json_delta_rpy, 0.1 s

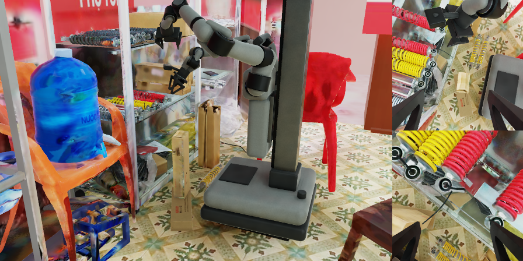R 490 -94 583, 50 30 -81, 57 -82 6, 75. L 406 83 836, 15 -59 -79, -97 -25 0, 68. Camera -362 1679 1071, 35 -87 -34, -93 -37 0

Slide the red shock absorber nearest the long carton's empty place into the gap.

{"right": {"position": {"x": 9.9, "y": -10.2, "z": -2.0}, "rotation": {"roll": 0.1, "pitch": 0.0, "yaw": -2.6}}, "left": {"grip": 0.78}}
